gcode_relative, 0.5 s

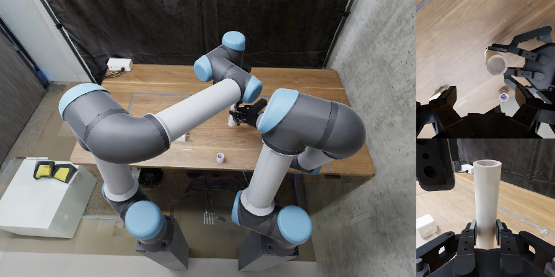R 506 -72 184, 65 66 -38, 71 -70 0, 25. L 489 -32 267, -1 1 -100, -58 -82 0, 82. Camera -195 29 1016, 55 2 -84, 3 -100 0

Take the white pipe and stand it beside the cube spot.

T1 G91 G1 X0.0 Y0.0 Z0.0 A0.0 B0.0 C0.0 S0.0
T2 G91 G1 X-13.1 Y20.5 Z-17.5 A-0.2 B-0.1 C3.3 S82.0
